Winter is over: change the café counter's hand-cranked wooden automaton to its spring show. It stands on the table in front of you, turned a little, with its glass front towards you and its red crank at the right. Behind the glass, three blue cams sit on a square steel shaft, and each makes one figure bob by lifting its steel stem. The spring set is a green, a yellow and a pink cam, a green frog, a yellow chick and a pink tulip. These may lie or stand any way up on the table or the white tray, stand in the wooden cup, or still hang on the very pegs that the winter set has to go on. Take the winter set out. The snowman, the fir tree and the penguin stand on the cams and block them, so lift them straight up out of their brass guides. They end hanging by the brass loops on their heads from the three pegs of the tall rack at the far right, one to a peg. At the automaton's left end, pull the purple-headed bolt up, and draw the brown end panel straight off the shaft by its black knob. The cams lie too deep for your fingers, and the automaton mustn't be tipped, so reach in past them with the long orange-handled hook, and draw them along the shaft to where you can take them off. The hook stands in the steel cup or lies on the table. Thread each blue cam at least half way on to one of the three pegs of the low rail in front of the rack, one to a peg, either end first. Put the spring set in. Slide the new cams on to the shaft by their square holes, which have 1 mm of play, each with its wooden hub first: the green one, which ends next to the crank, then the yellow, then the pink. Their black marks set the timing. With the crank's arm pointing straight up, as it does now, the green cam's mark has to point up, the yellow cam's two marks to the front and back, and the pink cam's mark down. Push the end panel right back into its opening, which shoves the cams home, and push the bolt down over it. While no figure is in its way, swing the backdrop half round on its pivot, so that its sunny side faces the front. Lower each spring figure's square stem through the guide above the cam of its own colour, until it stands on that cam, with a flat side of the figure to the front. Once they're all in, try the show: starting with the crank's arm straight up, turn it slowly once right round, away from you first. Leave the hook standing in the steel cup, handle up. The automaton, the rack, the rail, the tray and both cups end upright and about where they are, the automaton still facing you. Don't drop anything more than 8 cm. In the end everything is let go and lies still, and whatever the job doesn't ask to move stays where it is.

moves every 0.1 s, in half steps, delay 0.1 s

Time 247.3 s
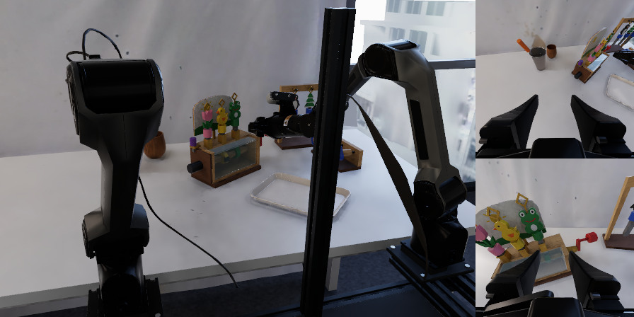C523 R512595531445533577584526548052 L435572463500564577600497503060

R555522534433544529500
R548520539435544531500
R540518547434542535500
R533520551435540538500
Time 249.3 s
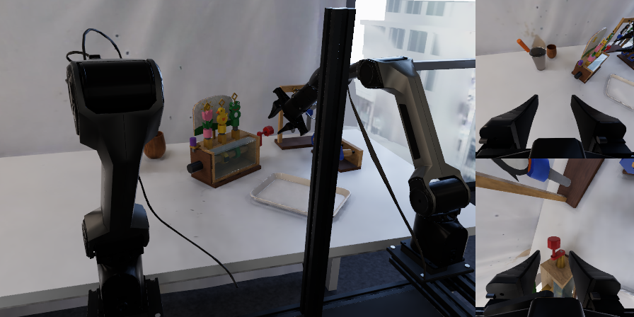C523 R526601557452571551550570449052 L435572463500564577600497503060

hold
hold
hold
hold
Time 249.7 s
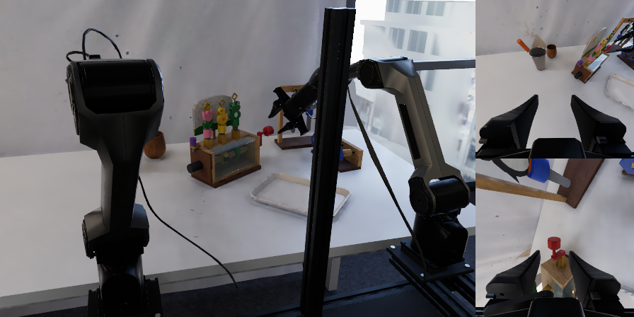C523 R527601557452571551549570449052 L435572463500564577600497503060

R487514509
R479524518
R477528519
R474526514
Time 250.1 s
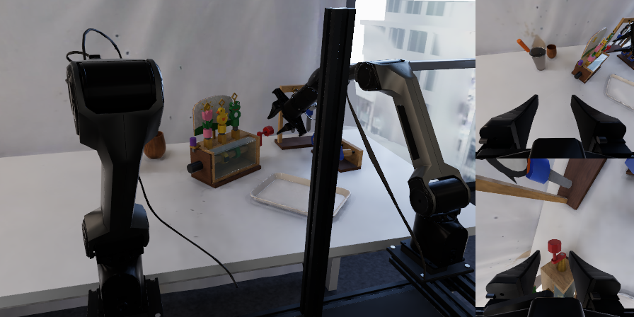C523 R526603559452571551549570448052 L435572463500564577600497503060

R476520513
R479516511
R481512510
R484512508
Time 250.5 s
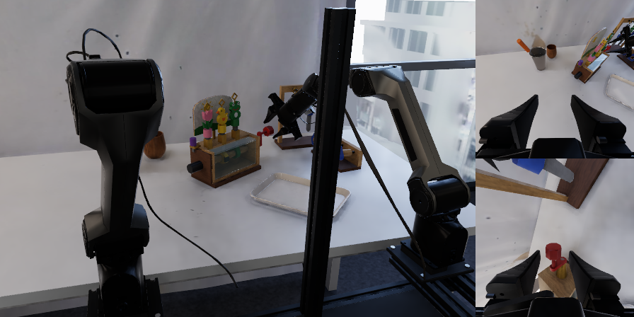C523 R523607562452572551549570448052 L435572463500564577600497503060

R484510508
R484510506
R482510506
R485506503
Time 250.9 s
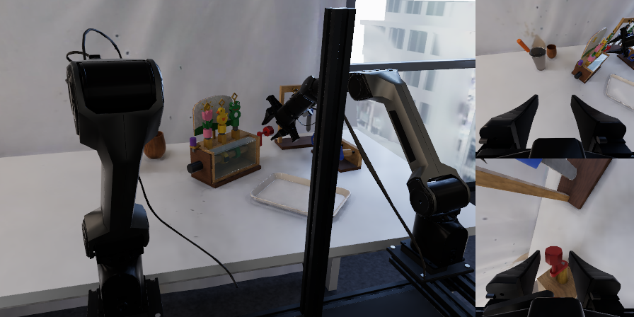C523 R522609563452572551549570448052 L435572463500564577600497503060

R489504502
R492500498502498500460
R492500498502498500460
R492500498502498500463
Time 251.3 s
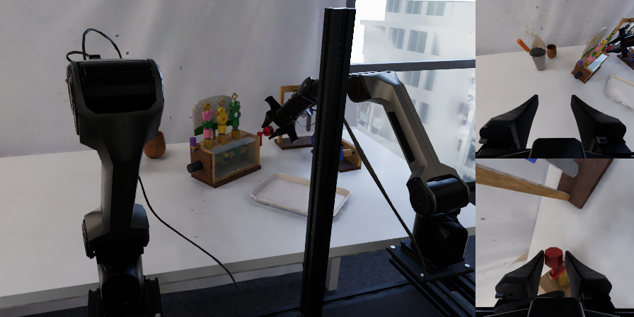C523 R521610564452572551549570448034 L435572463500564577600497503060

R493500496502498500471
R495500497502498500471
R495500497502498500471
R497500497
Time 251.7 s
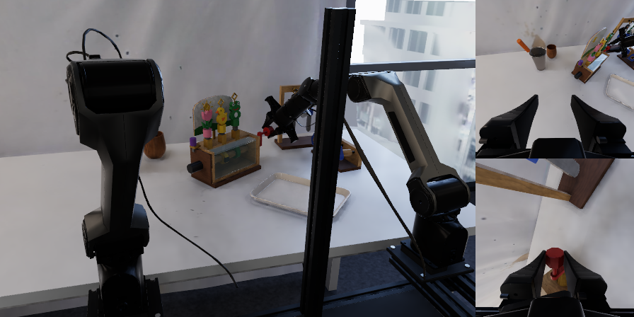C523 R521610564452571551549570449030 L435572463500564577600497503060

R497502497
hold
hold
R495502505
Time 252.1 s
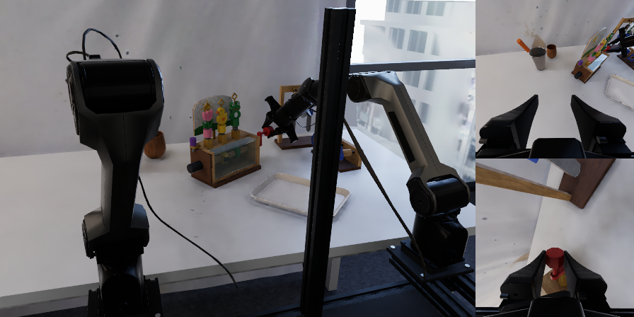C523 R521610564452571552549571449030 L435572463500564577600497503060

R489502510
R484502515
R481506518
R481510518
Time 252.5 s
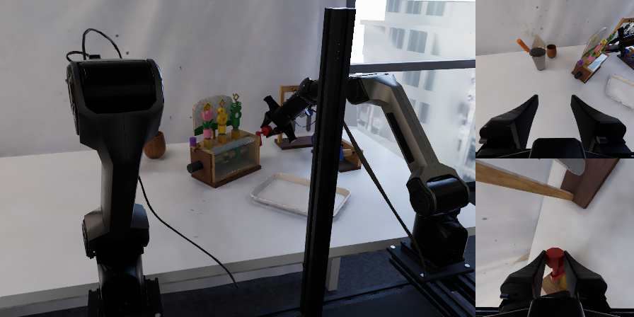C523 R519610566452571552549571449030 L435572463500564577600497503060

R482512516
R484516515
R486518513
R487522511
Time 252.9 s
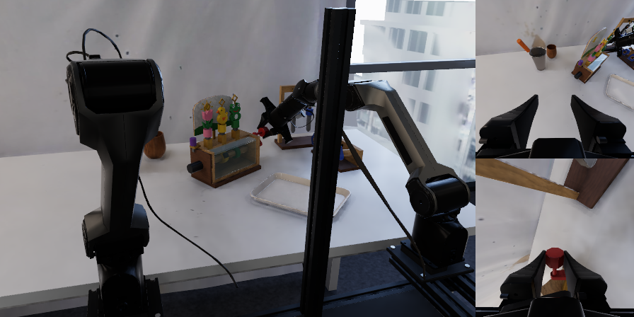C523 R517612568451570552549571449030 L435572463500564577600497503060

R489524510
R492526506
R495528505
R498530501
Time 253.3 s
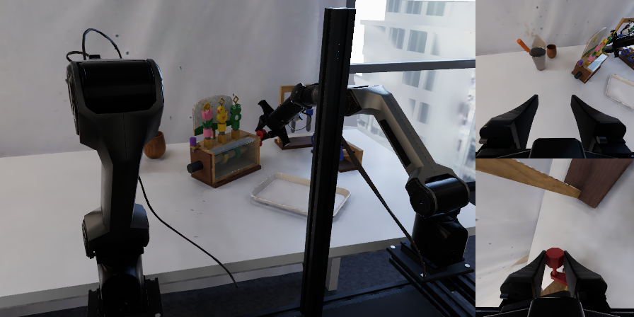C523 R516615570451570552549571449030 L435572463500564577600497503060

R498534501
R502538499
R507540496
R512542493
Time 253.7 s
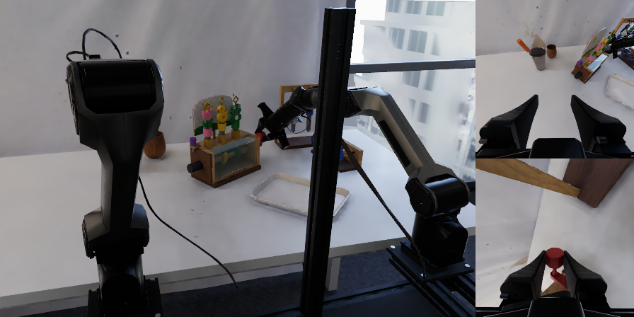C523 R515617570451569553548572450030 L435572463500564577600497503060

R514544487
R515542481
R518538478495498497490
R518524478
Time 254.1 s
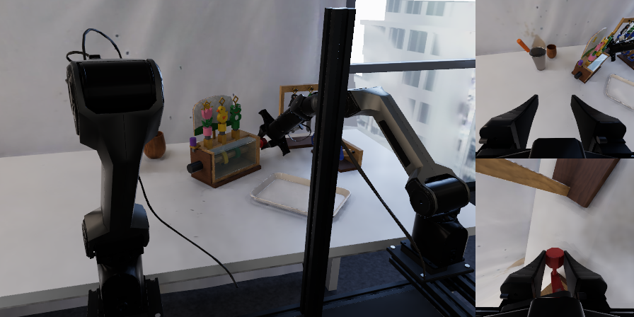C523 R517623568452570553549571450030 L435572463500564577600497503060

R514510483
R514506483
R515504481
R515502479
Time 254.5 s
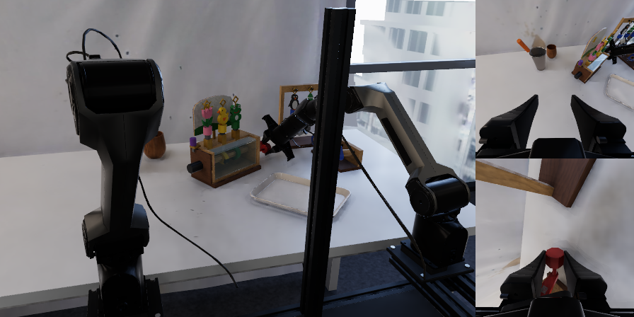C523 R520626565452571552549571449030 L435572463500564577600497503060

R515498479
R515494481
R515492481
R513488482
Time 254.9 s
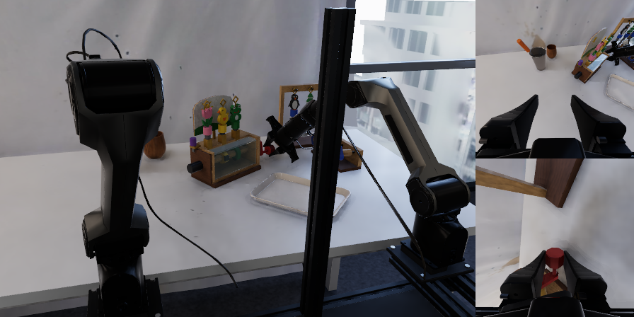C523 R523625562452571552549571449030 L435572463500564577600497503060

R513486482
R512482484
R512480484
R510478486
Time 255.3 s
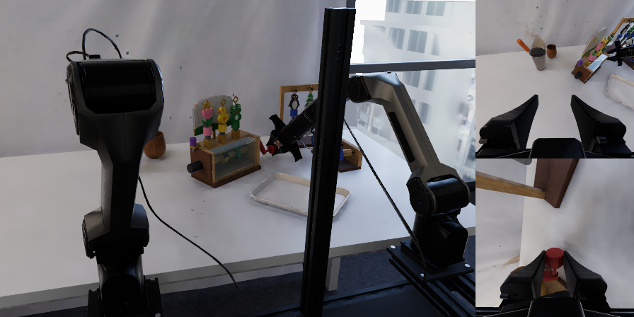C523 R525623560452571552549571449030 L435572463500564577600497503060

R507476487
R504474491
R504472493
R501468494
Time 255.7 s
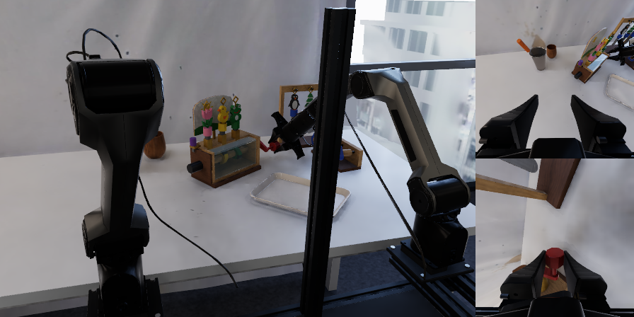C523 R526621559452570553549571449030 L435572463500564577600497503060

R500464498
R496460501
R491458502
R488458505
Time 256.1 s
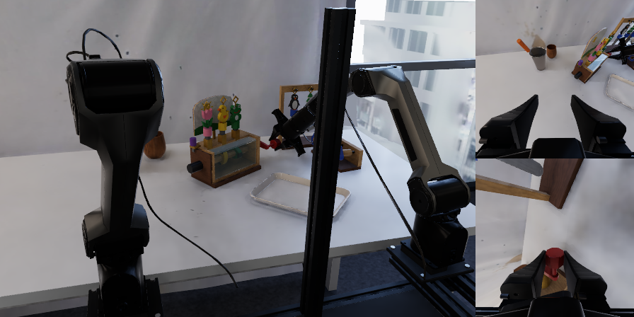C523 R526618558453571552550570449030 L435572463500564577600497503060

R485456509
R482452514
R479450520
R474452522
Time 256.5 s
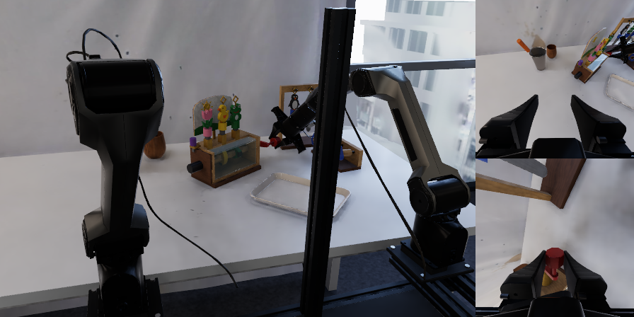C523 R526616559453573550551569448030 L435572463500564577600497503060

R473458524
R479472520
R482486516
R482488516
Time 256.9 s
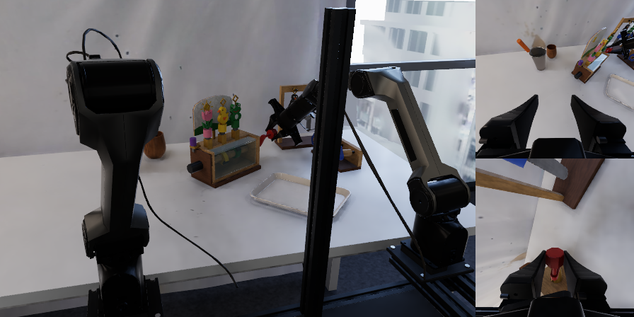C523 R523611561452571551550570449030 L435572463500564577600497503060

R481490518
R482494516
R482496516
R482498516
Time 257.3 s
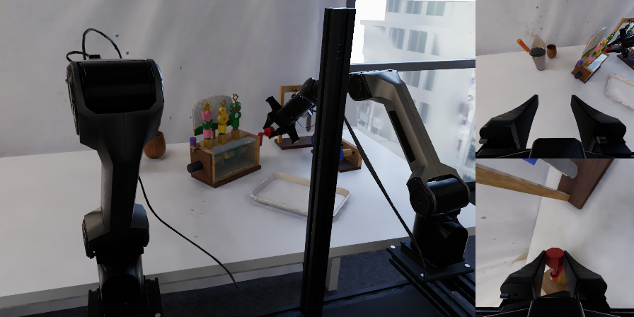C523 R521610564452571551550571450030 L435572463500564577600497503060

R487498511
R492500506
R493500504
R495500505
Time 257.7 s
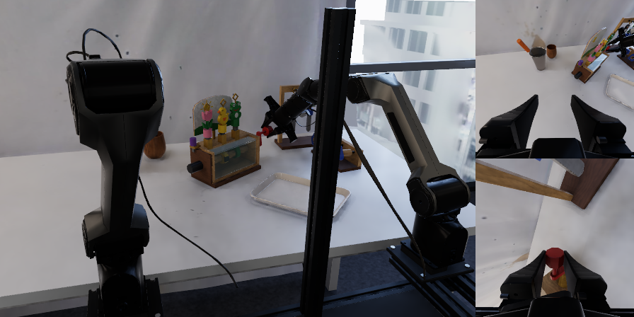C523 R520610565452571552550571450030 L435572463500564577600497503060

R495500503
R495500503
R495500503
R496500501
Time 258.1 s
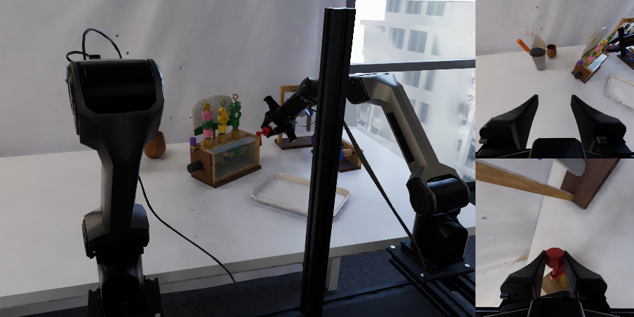C523 R520610565452571552550571450030 L435572463500564577600497503060

hold
hold
hold
R498500500498500500516
